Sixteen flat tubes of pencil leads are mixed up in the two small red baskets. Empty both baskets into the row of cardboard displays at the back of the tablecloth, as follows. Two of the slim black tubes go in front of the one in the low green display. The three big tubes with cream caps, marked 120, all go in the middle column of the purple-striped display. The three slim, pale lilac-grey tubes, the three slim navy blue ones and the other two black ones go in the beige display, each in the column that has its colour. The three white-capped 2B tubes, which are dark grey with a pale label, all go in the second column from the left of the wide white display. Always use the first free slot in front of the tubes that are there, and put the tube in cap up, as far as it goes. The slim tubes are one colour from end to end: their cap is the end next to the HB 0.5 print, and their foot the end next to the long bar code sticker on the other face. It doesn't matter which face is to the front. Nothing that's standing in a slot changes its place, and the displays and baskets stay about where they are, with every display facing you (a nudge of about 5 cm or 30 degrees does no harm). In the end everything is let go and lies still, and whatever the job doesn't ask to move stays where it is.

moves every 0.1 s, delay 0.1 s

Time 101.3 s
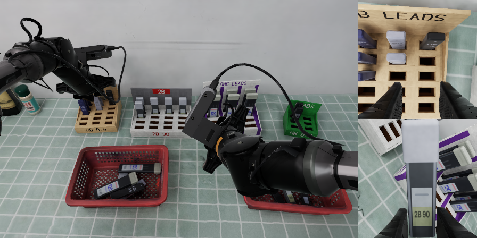C547 R520606339498564577550434556022 L440613379503590543600493506027

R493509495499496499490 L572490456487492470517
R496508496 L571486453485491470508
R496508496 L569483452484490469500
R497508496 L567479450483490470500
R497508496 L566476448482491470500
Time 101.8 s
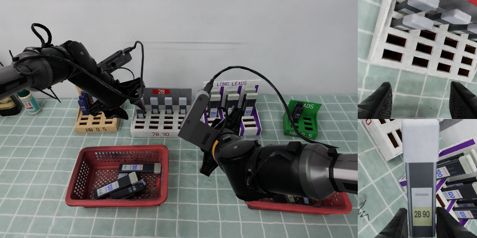C547 R517607339495563578547433557022 L471610361538588528586455525044

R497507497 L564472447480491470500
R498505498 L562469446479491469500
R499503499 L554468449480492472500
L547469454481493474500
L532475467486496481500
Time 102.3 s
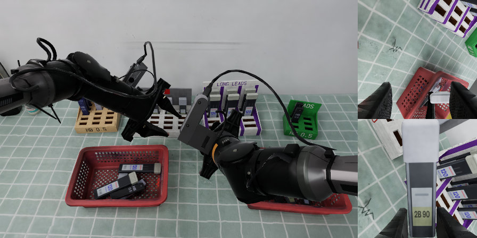C547 R517609338494564577546434559022 L496600341566573516558436550044

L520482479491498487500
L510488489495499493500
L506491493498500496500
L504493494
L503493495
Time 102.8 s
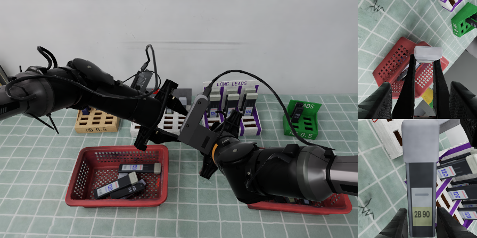C547 R517609338494564577546434559022 L502596335574566512548435559044

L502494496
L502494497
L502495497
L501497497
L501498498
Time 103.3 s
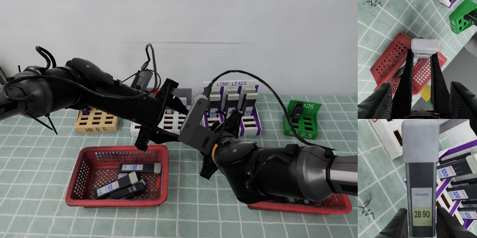C547 R517609338494564577546434559022 L503595334575565512547435559044

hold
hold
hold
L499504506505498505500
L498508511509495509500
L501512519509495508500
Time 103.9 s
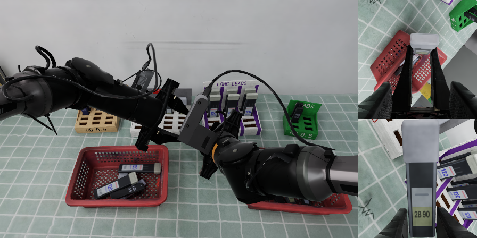C547 R517609338494564577546434559022 L503594334575565512548434558044

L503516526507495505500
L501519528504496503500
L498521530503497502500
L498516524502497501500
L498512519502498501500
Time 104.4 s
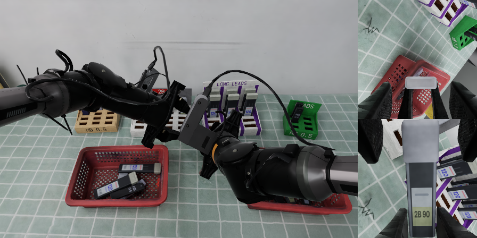C547 R517609338494564577546434559022 L504601341570569519550433555044

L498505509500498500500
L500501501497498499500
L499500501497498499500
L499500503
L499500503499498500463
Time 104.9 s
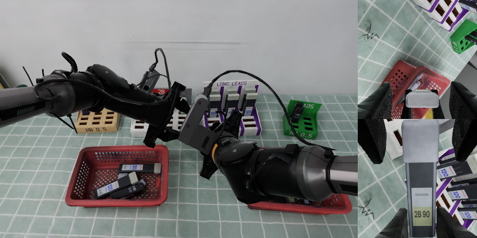C547 R517609338494564577546434559022 L505602342571568518550434556044

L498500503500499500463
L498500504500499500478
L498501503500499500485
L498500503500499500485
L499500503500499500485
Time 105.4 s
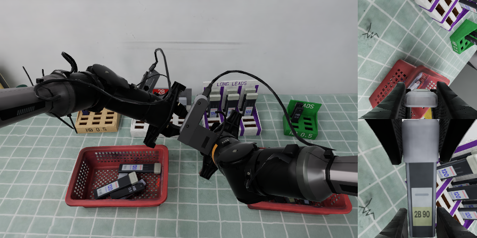C547 R517609338494564577546434559022 L505602342571568518549434556022

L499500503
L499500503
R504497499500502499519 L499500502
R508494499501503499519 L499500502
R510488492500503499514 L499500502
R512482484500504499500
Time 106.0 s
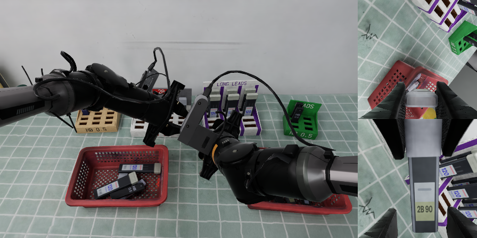C547 R517609337495564577546434559039 L504602343571568519549434557022

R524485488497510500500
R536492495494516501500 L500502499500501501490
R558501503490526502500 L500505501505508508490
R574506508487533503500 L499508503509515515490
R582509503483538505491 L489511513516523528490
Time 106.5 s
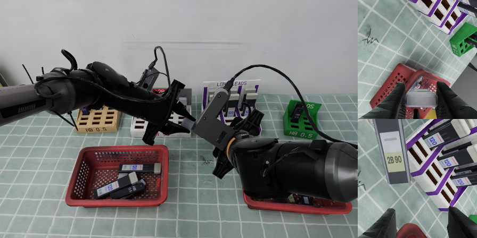C547 R526606334505568573555437555040 L504602344570569519550434555022

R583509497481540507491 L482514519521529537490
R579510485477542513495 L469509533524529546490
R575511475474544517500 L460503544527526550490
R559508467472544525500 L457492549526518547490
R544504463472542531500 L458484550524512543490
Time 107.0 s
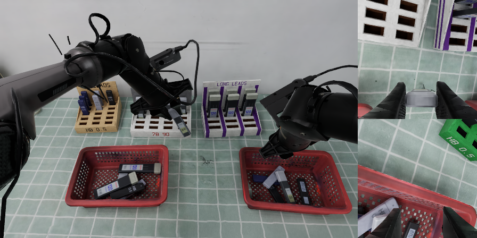C547 R562612331530589533589461524032 L493606357530592526594467508022

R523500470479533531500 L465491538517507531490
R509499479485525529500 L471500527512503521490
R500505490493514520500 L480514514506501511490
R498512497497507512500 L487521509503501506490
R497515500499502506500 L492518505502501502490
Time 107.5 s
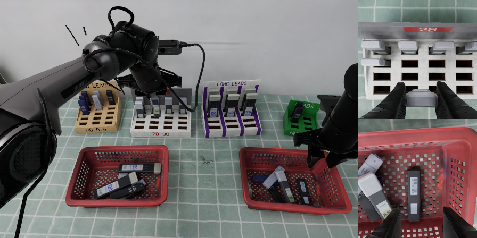C547 R571613321505600501599495489032 L481604370501591542600501496022

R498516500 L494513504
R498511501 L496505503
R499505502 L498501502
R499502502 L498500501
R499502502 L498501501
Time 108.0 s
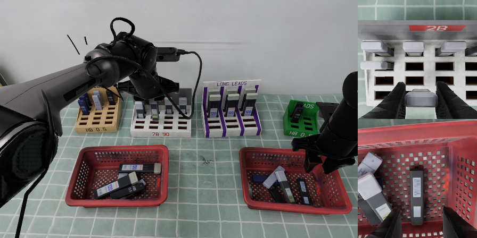C547 R571617320501600499599499488032 L480609371500590543600502496022

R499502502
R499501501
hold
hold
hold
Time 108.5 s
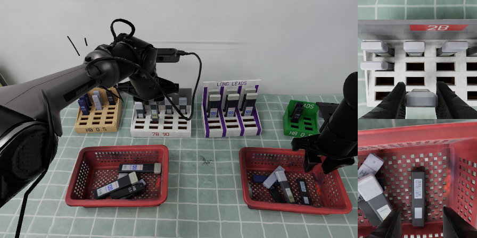C547 R570617321500600499599500488032 L479610371500590543600502496022

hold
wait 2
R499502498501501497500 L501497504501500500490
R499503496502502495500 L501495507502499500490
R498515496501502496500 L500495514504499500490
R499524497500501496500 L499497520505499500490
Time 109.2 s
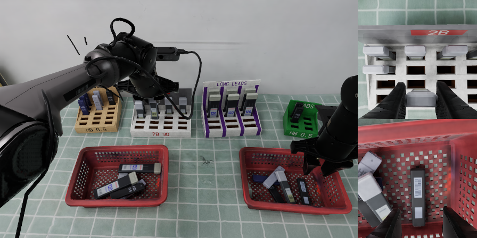C547 R570619320502600499599498487032 L479609372500590545600502495022

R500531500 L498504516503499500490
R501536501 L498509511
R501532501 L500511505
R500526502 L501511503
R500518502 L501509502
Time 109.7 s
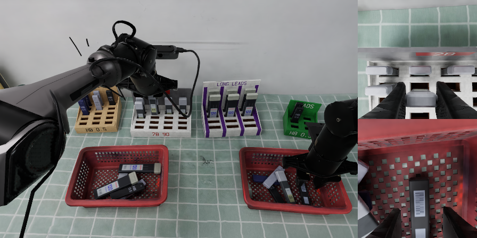C547 R570632319504600498599496486032 L478611377499588548600503496022

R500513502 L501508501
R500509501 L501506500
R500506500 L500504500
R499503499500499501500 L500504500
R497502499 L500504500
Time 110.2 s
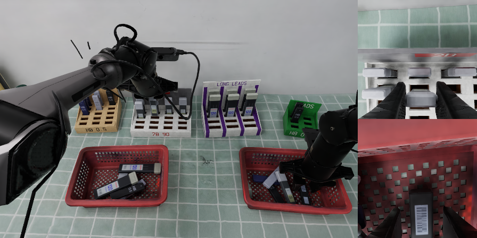C547 R570636319504600499599496486032 L478612377499588548600503495022

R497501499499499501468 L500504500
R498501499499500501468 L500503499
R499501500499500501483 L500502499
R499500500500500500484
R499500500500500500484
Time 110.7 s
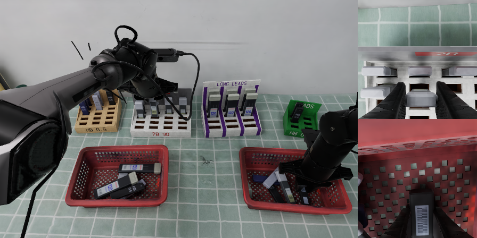C547 R569636319503600499599497487017 L478613377499588548600503496022

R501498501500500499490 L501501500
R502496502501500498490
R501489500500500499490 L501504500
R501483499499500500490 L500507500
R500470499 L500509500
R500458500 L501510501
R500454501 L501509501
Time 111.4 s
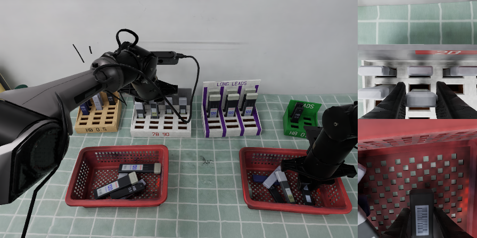C547 R569632319503600498599497486017 L478615377499588548600503496022

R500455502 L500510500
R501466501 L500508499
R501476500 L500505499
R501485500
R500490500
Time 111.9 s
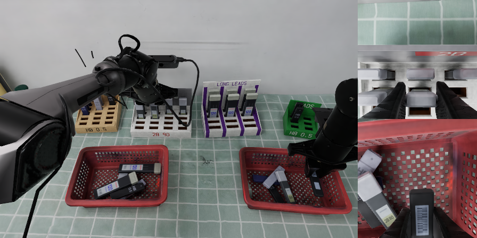C547 R569619319503600498599497487017 L478618378499588548600503496022

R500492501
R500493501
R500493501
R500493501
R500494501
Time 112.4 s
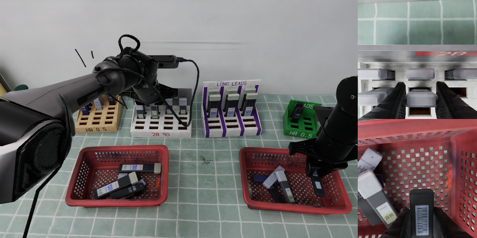C547 R569618319503600498599497487017 L478618378499588548600503496022

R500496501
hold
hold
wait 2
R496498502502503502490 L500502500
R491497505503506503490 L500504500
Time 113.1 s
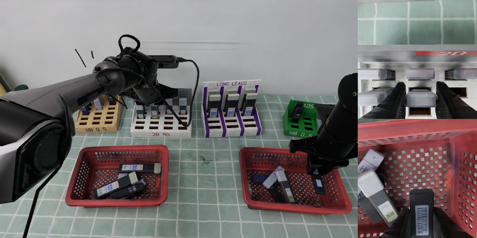C547 R569617319503600499599497487017 L478618378499588548600503496022

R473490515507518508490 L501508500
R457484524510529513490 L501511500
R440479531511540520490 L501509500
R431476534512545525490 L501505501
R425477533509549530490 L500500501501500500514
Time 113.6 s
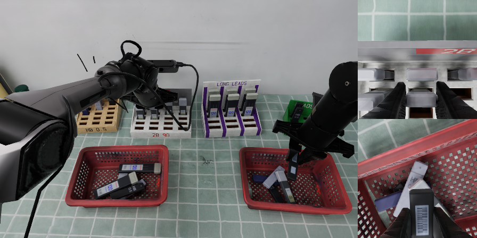C547 R558613325492599507592510461017 L478621377499588547600503497022

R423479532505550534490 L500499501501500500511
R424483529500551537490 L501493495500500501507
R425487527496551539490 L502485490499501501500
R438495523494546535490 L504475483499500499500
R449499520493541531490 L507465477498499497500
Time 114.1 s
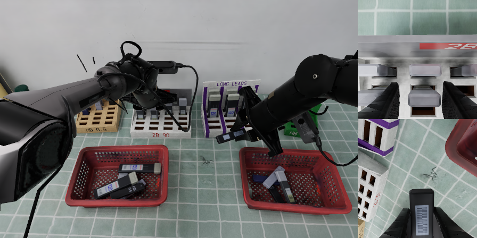C547 R524603339460586530526542413017 L478620376498588547600504497032

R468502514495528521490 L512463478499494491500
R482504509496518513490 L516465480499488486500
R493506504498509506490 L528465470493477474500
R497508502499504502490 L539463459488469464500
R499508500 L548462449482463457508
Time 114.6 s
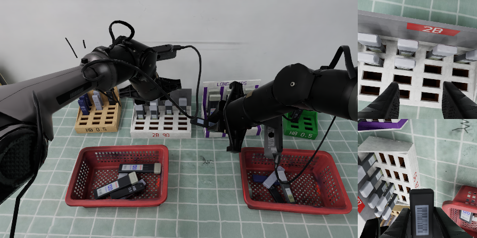C547 R513600344451577540488540409017 L483607368506589545598486514032

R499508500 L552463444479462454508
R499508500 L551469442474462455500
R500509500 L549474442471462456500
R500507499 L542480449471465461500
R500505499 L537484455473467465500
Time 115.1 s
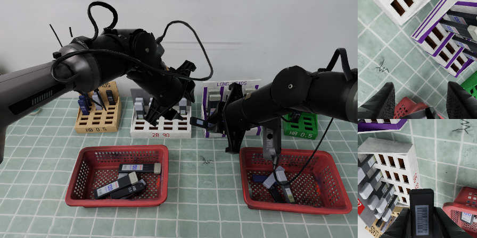C547 R513602344451578540488540409017 L502595347539587530553452570039

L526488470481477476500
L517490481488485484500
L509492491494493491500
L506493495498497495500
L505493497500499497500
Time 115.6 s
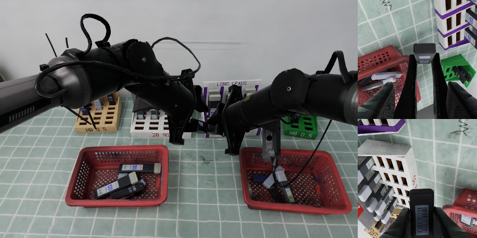C547 R513603344452578540487539409017 L510593337553581525518461590039

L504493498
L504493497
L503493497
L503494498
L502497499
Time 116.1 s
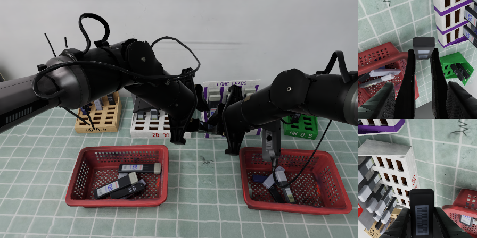C547 R513603344452578540487539409017 L511591337554580525517460590039

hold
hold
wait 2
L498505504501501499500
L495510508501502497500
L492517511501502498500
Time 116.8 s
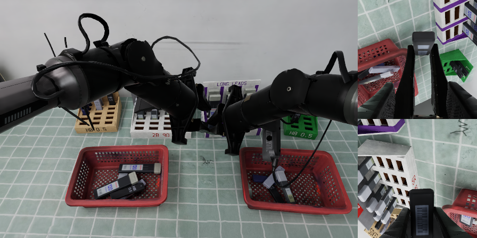C547 R513603344452578540487539409017 L511591337556579525517460590039

L490522514501501499500
L490528515
L490530515
L492526513
L493520510
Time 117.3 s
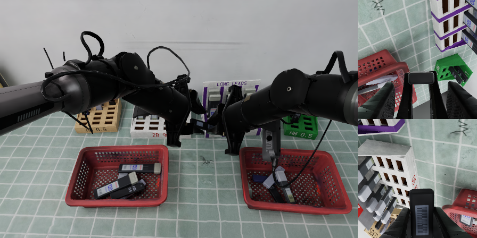C547 R513603344452578540487539409017 L509598341558577525517458589039

L495510506499499500500
L497503503499498499500
L498502502
L497503502
L497503501499499500461
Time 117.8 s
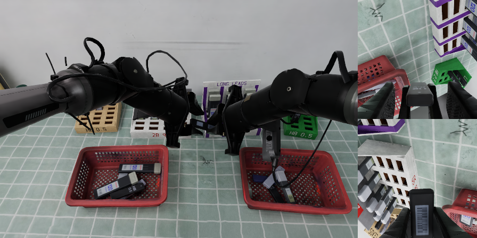C547 R513603344452578540487539409017 L509600342559577526516458589039

L497503501499499500461
L497503501499499500477
L497503502499499500484
L497502502499499500484
L497502502499499500484
L497502502
L497502502
R500497497499500500519 L498502502
R500495494498499500519 L498502502
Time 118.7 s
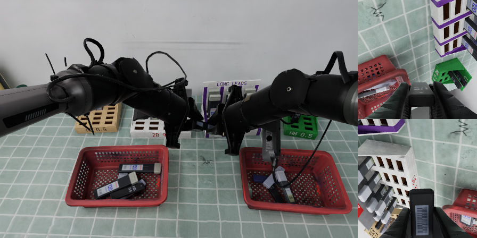C547 R513603344452578540487539409018 L509601342559577525515459590017

R511489491500496497515 L498501501
R520482489503493494500 L502501498
R534484488507487489500 L504500498501502501490
R543491488510482485500 L503499499
R554502484513469477500 L497490507507508505490
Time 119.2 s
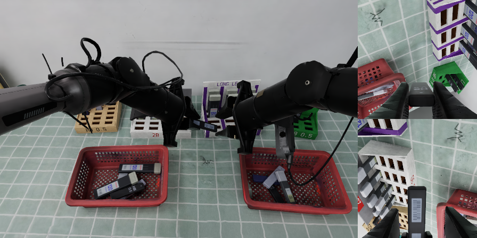C547 R518598341452578539492541409035 L507601343558577526513459590017

R560510481515459471500 L492480516512515509490
R562514475516452468500 L475473529520524518490
R561514471515449469500 L458471540526530526490
R557513466514446471500 L442479544527531533490
R553513464513445473500 L434487544525529536490
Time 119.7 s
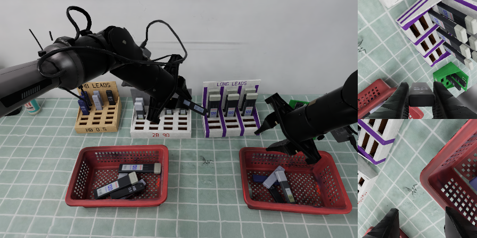C547 R543603331462587532558549435035 L499592354550581530543446572017

R548512460512444476500 L430497541521527537490
R545512458511444478500 L428503539518525538490
R535511461509450482500 L426509536515525538490
R527511465507456486500 L426513535512524538490
R514515477504469491500 L429518530509524536490
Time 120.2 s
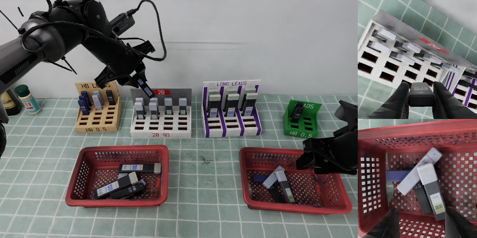C547 R562609316468592522595533500035 L470593372521589540586464535017

R504519487503480495500 L432521527507524534490
R498519495501490497500 L446524520504520527490
R497519500501495498500 L459525516504516521490
R497512503 L475525511503510512490
R498507502 L485526507502506507490
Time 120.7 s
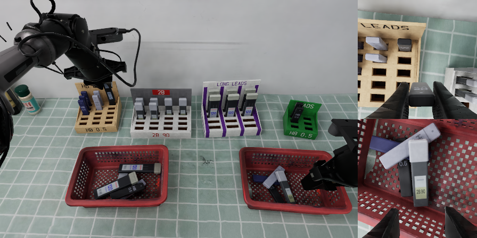C547 R564616310470594517594526522035 L447604380499590543600497507017

R499503501 L492520504502503504490
L494513503502501502490
L496504503
L497500502
L498498502
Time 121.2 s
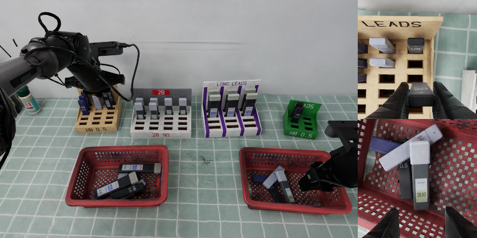C547 R564617311470594518594526523035 L445611380498590543600500505017

L498498501
L498498501
L498498501
L498498501
L499498501
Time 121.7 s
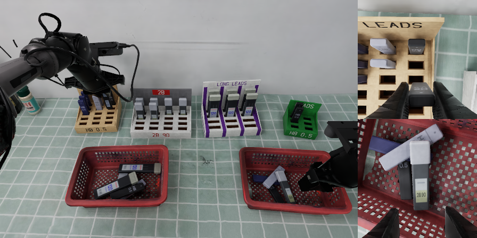C547 R564617311470594517594526524035 L444611381497590544600501505017

L499498501
L500498500
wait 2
R502500500500501498507 L499498501499501500490
R503499499501501497507 L499498502498501500490
R499507501 L501500509497500499490
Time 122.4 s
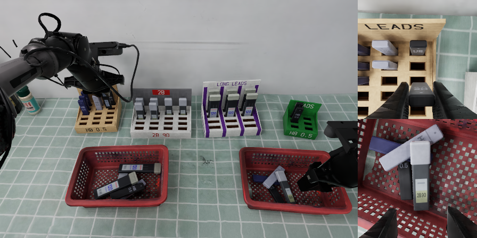C547 R564617311470594518594526524038 L444611381497590544600501504017

R495514503501500499500 L504504514497500497490
R492523506501500500494 L504509511496500498490
R491531507500500500494 L503512507496500498490
R491530507 L502513504498500499490
R492527507 L502513503500500499490
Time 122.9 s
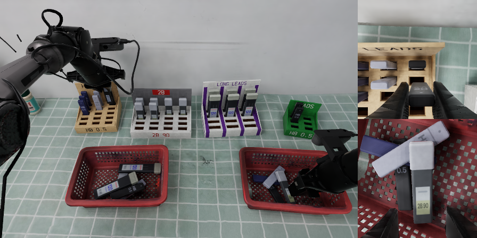C547 R561626312471594517594525524036 L444612386498590543600501503017

R494520506 L502510502
R495516505 L502509502
R496512504 L500507501499500500490
R497509503 L497506500499500502490
R498506502 L498505500
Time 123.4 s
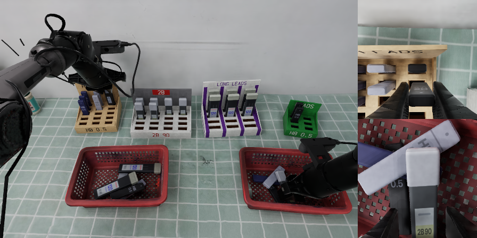C547 R558634314471594518594524523036 L444614387498590544600501503017

R499503501 L499505500
L500504499
L501504499
R500500500500500500469 L501505500
R500500500500500500469 L501506500
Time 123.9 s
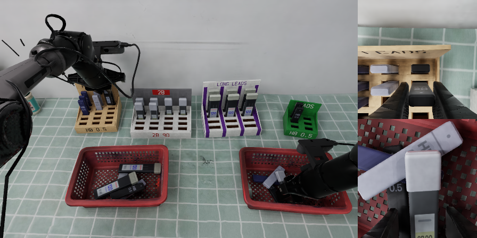C547 R558635314471594518594524523029 L443614387496590544600503503017

R501499500500500500484 L501508500
R502497500501500499484 L501509500
R500491499500499500484 L501510500
R499485498499499501490 L501511500
R500472499499500500490 L501511500
